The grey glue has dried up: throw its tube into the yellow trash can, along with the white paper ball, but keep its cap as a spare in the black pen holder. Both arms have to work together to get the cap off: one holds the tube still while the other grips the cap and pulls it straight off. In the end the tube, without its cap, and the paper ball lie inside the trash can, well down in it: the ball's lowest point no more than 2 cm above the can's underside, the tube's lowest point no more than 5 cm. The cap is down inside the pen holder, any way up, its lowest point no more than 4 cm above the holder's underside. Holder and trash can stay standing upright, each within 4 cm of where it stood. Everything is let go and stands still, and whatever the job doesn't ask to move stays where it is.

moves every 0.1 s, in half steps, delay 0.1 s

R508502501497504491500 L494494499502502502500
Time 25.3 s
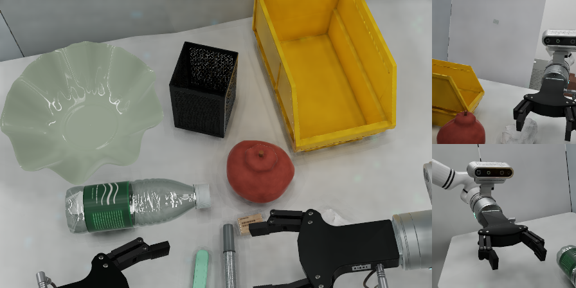C563 R509641290403525497500513599062e578589251 L489638285592524531536483408062e436587223

R514504500494508485500 L488488500501504504500
R517508493493510479500 L480482499501508506495
R524512492490512474500 L474480496503510509495
R525510494488516472500 L470474499504512511493
R528512492489516470500e505512444 L466472497504512513495
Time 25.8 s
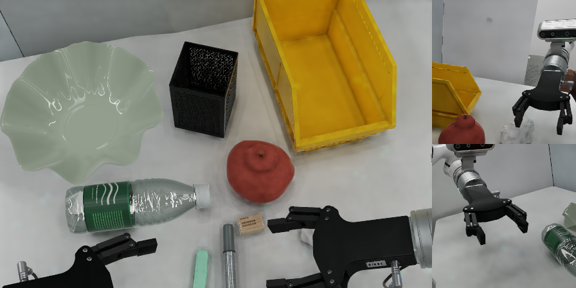C563 R515642291411545504514520597062e575593240 L484633284592529525530487406057e433585224

R529512496491516468500 L464468498506514513493
R534512501491516468500 L462468498506514513495
R533512499489516468500 L462466500504514513493
R533512499489516468500 L462466498504514513495
R532510501491516468500 L462466498506514513493
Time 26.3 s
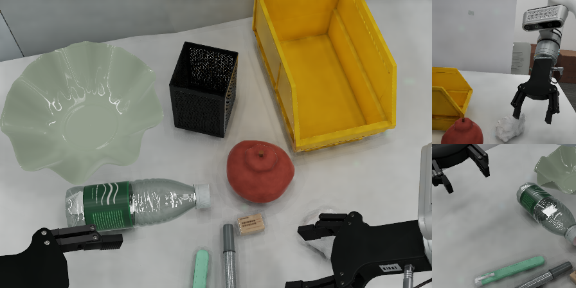C563 R522645291429570510535522591062e576595232 L475625284591538516520493402047e427579228

R533510499491514470500e520498501 L462466498506514513495
R533510499491514470500e523496510 L464470498504514513494
R540512502491516466500 L465472501504512513500
R536510502489514466500 L470476499502510511495
R530506503489512468500e512492538 L474478498503508509500
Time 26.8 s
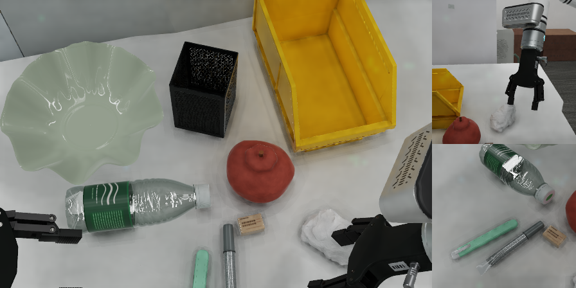C563 R531648290454588511554519582062e578594234 L467617283588546507509498400039e421572233

R528506502491512468500e517488543 L482484499503506507500
R538506506493514467500 L486488500501506504500
R536506506491514468500 L492494499e487484504
R526504502490510472500e500484551 L496498499e488492496
R514502500495506481500e512484540 L499498504
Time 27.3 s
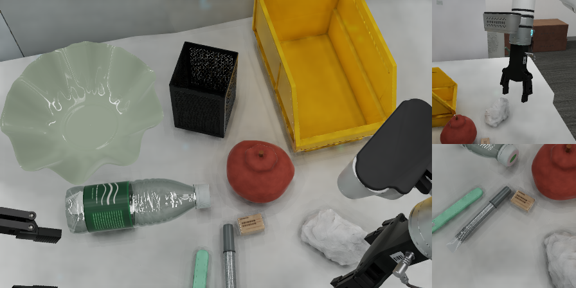C563 R538650290480598505569510572062e578591244 L464615283587549504505500400038e419568235

R517502505497504483500
R518504503495506483500
R514502502496506485500
R512500500496506487500e513482532
R512502500496506487500e518478539
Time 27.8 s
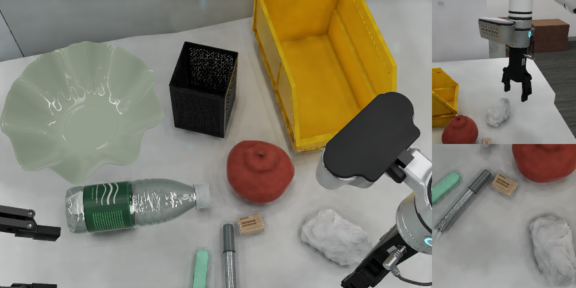C563 R542650289494600502574503567062e578589251 L464615283587549504505500400038e418567235

R519500507496504485500
R512500504497502491500
hold
hold
hold
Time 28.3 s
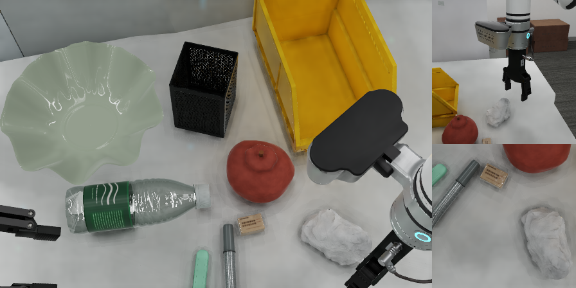C563 R544650290500600500575500566062e579585257 L464615283587549504505500400038e418567235

R494502513500492498500
R488502526500482498500
R479504541502474500500
R478506549502472502500e501466547
R479520543502480502500e498470538
R484528534502488500500
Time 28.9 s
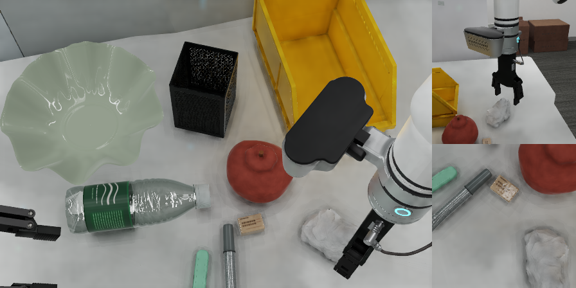C563 R540653299500600500561500579062e577581263 L464615283587549504505500400038e418567235

R490520515500494500500
R487520508
R487526506
R487526504
R489518502
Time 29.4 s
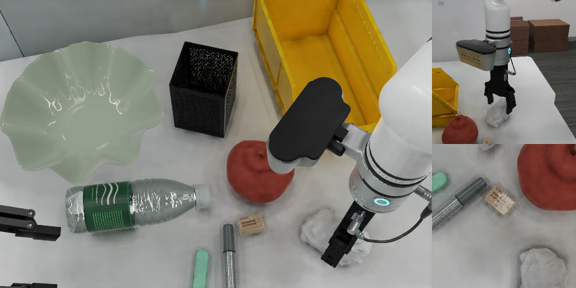C563 R538660302500600500559500581062e576580265 L464615283587549504505500400038e418567235

R492516501e502492511
R493514503e504490511
R497510508
R495510505
R493514503
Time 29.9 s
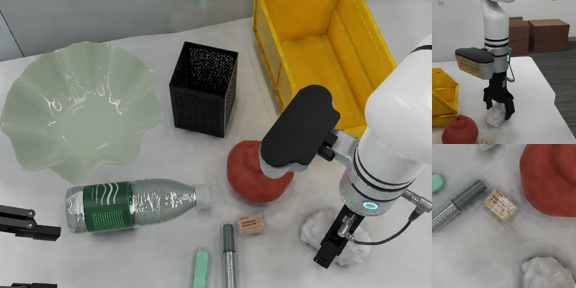C563 R537663303500600500559500581062e575579266 L464615283587549504505500400038e418567235

R494514501
R496506501
R496502499e503494507
Re503494507
hold
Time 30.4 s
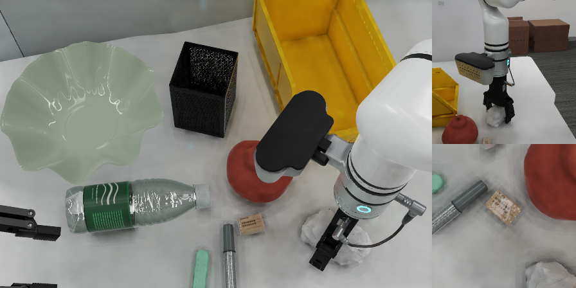C563 R536665303500600500559500581062e574578267 L464615283587549504505500400038e418567235

hold
hold
hold
R500500502500500500460
R500500500500500500460
R500500500500500500460
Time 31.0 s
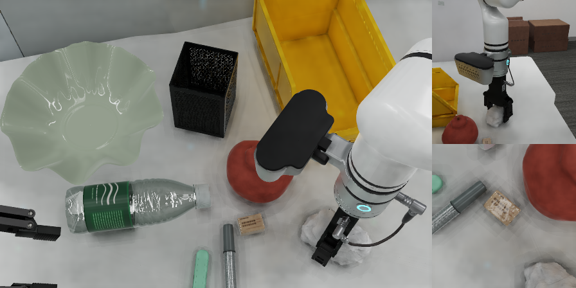C563 R536665303500600500559500581040e575578267 L464615283587549504505500400038e418567235

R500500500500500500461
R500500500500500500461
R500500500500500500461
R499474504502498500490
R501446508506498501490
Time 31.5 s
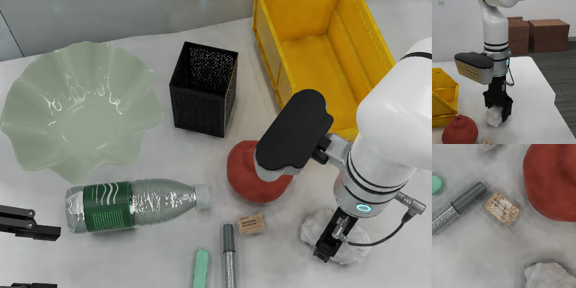C563 R536663303500600501558499581040e576577268 L464615283587549504505500400038e418567235

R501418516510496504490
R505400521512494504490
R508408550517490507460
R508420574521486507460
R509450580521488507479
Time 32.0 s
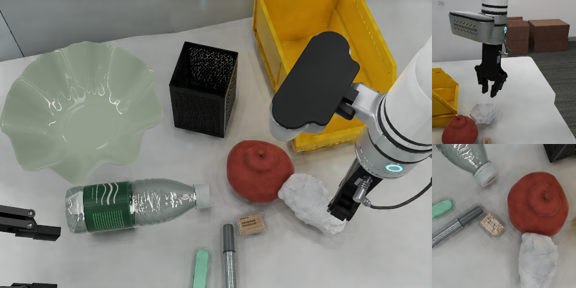C563 R536641313494599513552492585002e581573271 L464615283587549504505500400038e418567235

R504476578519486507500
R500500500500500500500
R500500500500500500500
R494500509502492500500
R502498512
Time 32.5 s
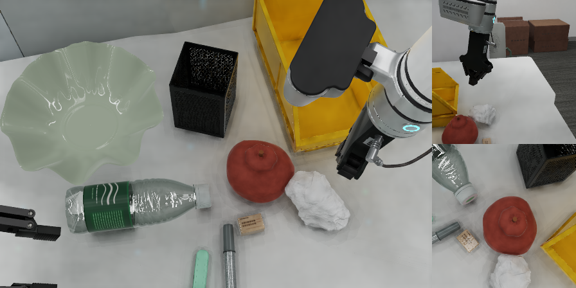C563 R537639321491598520547487587000e584571273 L464615283587549504505500400038e418567235

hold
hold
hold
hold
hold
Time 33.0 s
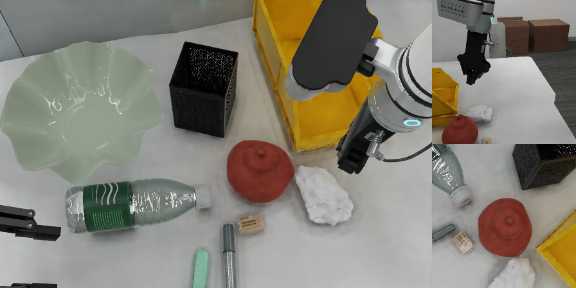C563 R536638321491598520547487587000e584570273 L464615283587549504505500400038e418567235

hold
R501506494498510500514
R502510486494518499509
R500518476490526500517
R501520470488534500510
R499522467488534498520
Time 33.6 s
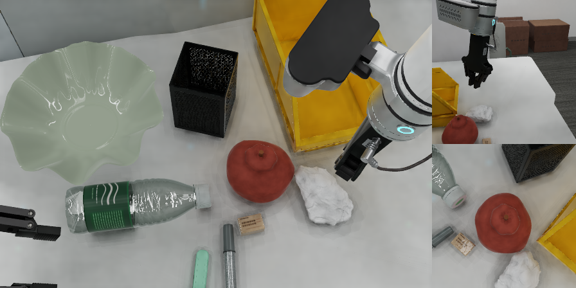C563 R538641317494599515564492577018e581572272 L464615283587549504505500400038e418567235

R499524467488534498514
R499522467488534500521
R501520470488532498514
R500514478492522499508
R499512484494516499514
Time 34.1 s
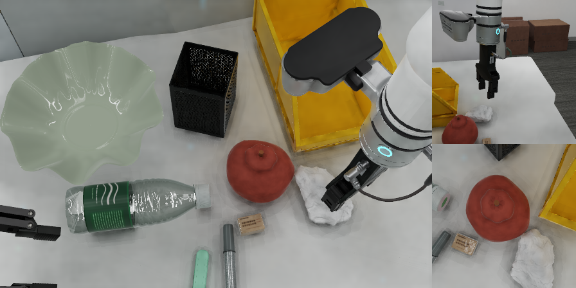C563 R538646310499600507583497556043e577575270 L464615283587549504505500400038e418567235

R498512486494516501513
R501510484494516499508
R500508486496514499500
R500508490496510499500
R500508490496510499506
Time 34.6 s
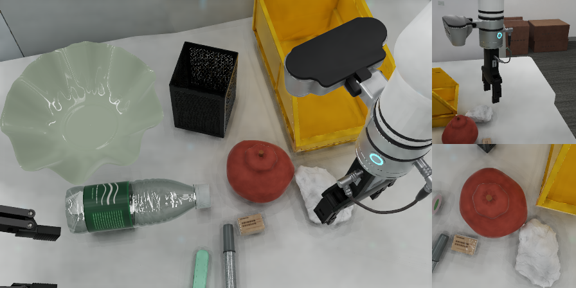C563 R538648307500600503589499546055e576576269 L464615283587549504505500400038e418567235

R500508488496512499506
R500508490496510501500
R501506494498506500500
R501502496
R498500498e505496505
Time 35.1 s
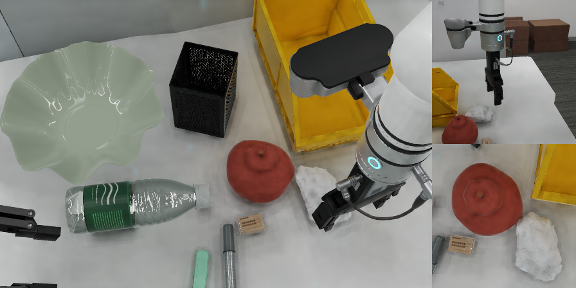C563 R539649306501600501592499539061e575576269 L464615283587549504505500400038e418567235

hold
hold
hold
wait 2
R492510515500498502500
R487518530500496500500
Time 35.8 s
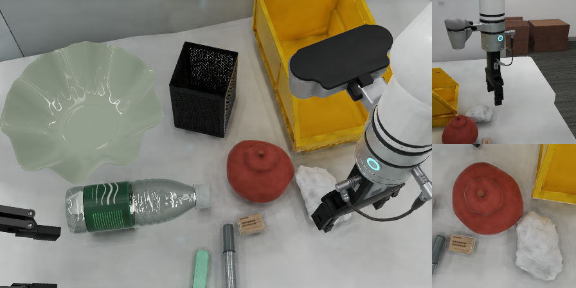C563 R538651306500600500592499540061e574575270 L464615283587549504505500400038e418567235

R483520542500494500500
R477520545500492502500
R478526535
R482528523
R488518510
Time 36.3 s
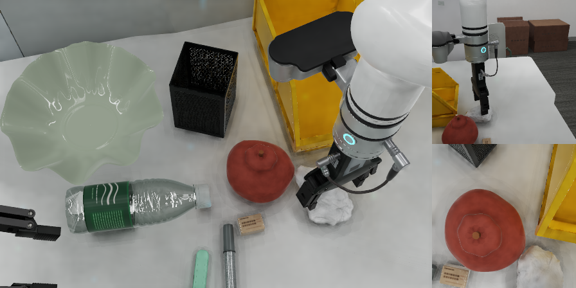C563 R535657316501600500590499543061e568571274 L464615283587549504505500400038e418567235

R491516505
R493520503
R494520501
R493512503
R494510501
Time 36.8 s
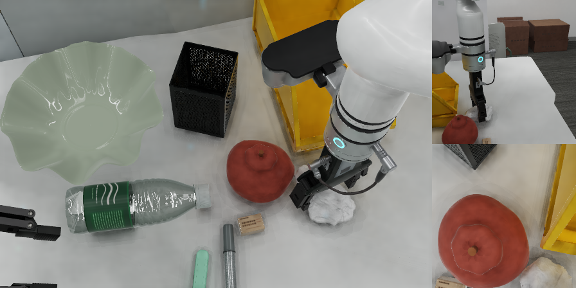C563 R534662317501600500590499543061e564570274 L464615283587549504505500400038e418567235

R494512501
R496514501
R494512501
R494510501
R494506499
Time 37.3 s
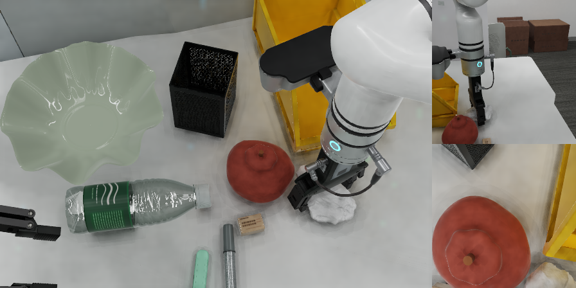C563 R534665318501600500590499543061e562569274 L464615283587549504505500400038e418567235

R496500499
hold
hold
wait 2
R498500500500498500460
R500500500500498500460
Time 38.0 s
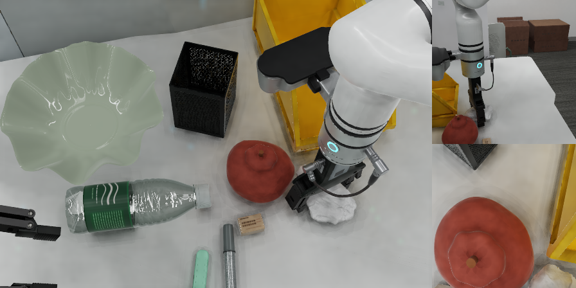C563 R534665318500600500590500544049e562569275 L464615283587549504505500400038e418567235

R500500500500500500460
R500500500500500500460
R500500500500500500460
R500502500500500500460
R500502500
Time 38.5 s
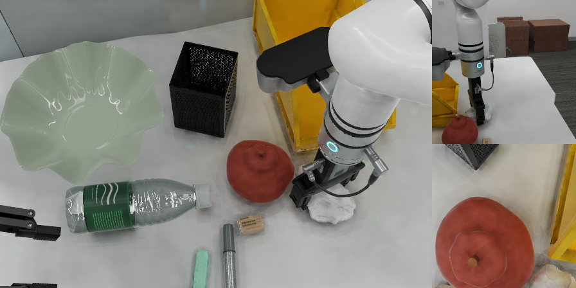C563 R534665318500600500590500544045e562569275 L464615283587549504505500400038e418567235

R500500500
hold
hold
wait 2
R504474501502496500490
R508450501506494499490
